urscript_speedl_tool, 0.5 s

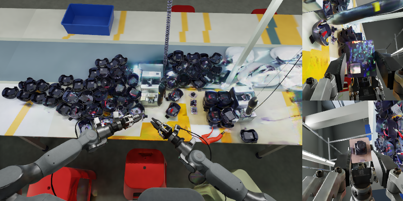R 11 961 417, -75 -4 66, -18 97 -14, 32. L -47 956 444, 87 16 47, 18 -98 0, 40. Camera 1148, 0 87 49, 100 0 0

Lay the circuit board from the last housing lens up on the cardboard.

speedl(in_tool([-0.003, 0.004, 0.070, 0.00, -0.03, -0.01]), a=5) # right
rq_move(181) # right
speedl(in_tool([0.000, 0.000, 0.000, 0.00, 0.00, 0.00]), a=5) # left
rq_move(184) # left
